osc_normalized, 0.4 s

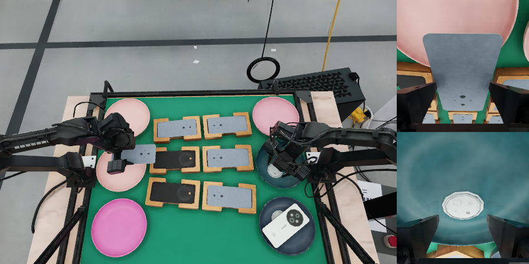R 12 -295 30, -28 30 -91, -74 -68 0, 66. L 57 256 102, -1 -43 -90, 100 2 -1, 73. Camera -274 -6 989, 42 1 -91, -1 -100 -2

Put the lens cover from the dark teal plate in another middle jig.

[-0.002, 0.006, -0.034, 0.000, 0.000, 0.000, -0.63, -0.002, 0.001, -0.001, 0.000, 0.000, 0.000, 0.17]
